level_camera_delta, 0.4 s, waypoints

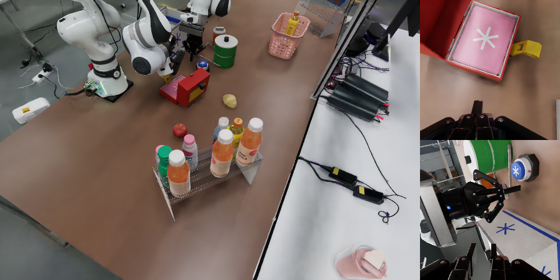R -145 633 1023, 20 30 93, -39 90 -21, 22. L -61 758 1099, -16 93 -34, -94 -5 33, 1. Camera 877, 4 81 59, 100 -5 0

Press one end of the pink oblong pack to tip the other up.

R503550445499504496512 L476522453496525500499
